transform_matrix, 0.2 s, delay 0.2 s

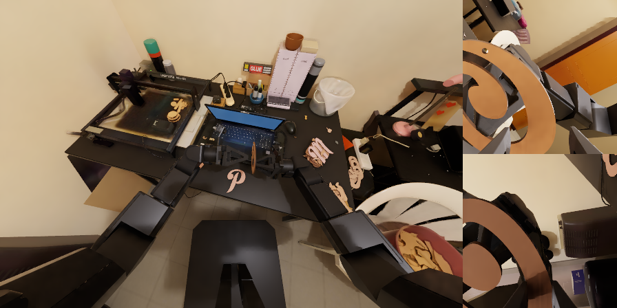R 447 -69 169, 8 100 0, -15 1 -99, 16. L 445 -21 233, -8 -100 -1, -51 4 86, 40. Base. Camera 217 27 644, 50 -1 -86, 0 -100 1
right matrix: 0.986 -0.149 0.079 0.447 -0.078 0.013 0.997 -0.069 -0.149 -0.989 0.001 0.169; gripper: 0.016
left matrix: 0.857 -0.509 -0.081 0.445 -0.073 0.036 -0.997 -0.021 0.510 0.860 -0.006 0.233; gripper: 0.040
base: 0.000 0.000 0.000

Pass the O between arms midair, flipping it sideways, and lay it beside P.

right matrix: 0.986 -0.148 0.079 0.447 -0.078 0.012 0.997 -0.069 -0.148 -0.989 0.000 0.169; gripper: 0.010
left matrix: 0.849 -0.524 -0.067 0.438 -0.063 0.026 -0.998 -0.037 0.525 0.851 -0.011 0.226; gripper: 0.039
